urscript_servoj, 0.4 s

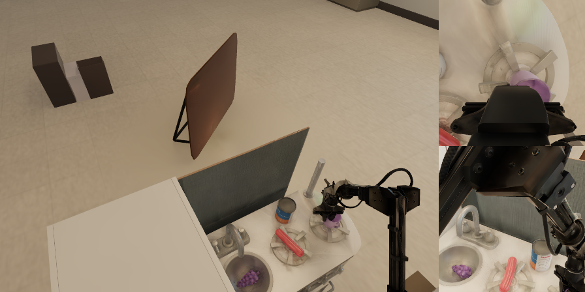R joints -28 46 7 -8 40 8, 312 -187 58, -7 -9 -99, -49 -86 11, 7. Camera 49 362 891, 63 -32 -71, -45 -89 0
servoj([-0.4969, 0.7948, 0.1204, -0.1471, 0.6901, 0.1367])
rq_move(222)

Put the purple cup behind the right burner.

servoj([-0.5105, 0.7277, 0.1118, -0.1354, 0.7651, 0.1127])
rq_move(255)
